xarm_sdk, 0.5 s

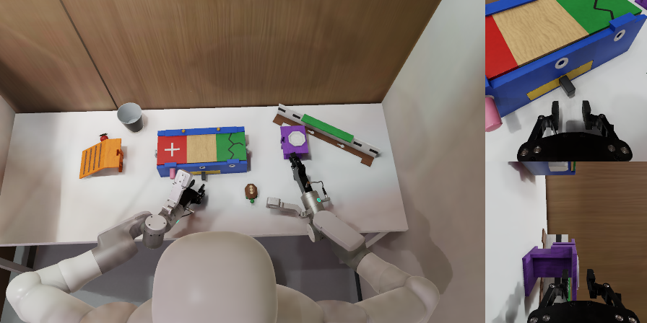R 551 -227 81, 96 28 -1, 1 1 100, 24. L 476 99 45, 75 -40 -53, -47 -88 0, 30. Camera 1 -25 1228, 43 -2 -90, -3 -100 1
right.set_servo_cartesian([551.4, -226.7, 80.8, 90.6, 0.3, 106.1])
right.set_gripper_position(292)
left.set_servo_cartesian([476.5, 99.2, 44.8, -179.9, -57.8, -28.1])
left.set_gripper_position(367)

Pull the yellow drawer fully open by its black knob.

right.set_servo_cartesian([551.4, -226.7, 80.8, 90.5, 0.3, 106.1])
right.set_gripper_position(293)
left.set_servo_cartesian([504.5, 81.4, 24.7, -179.8, -57.9, -28.3])
left.set_gripper_position(381)
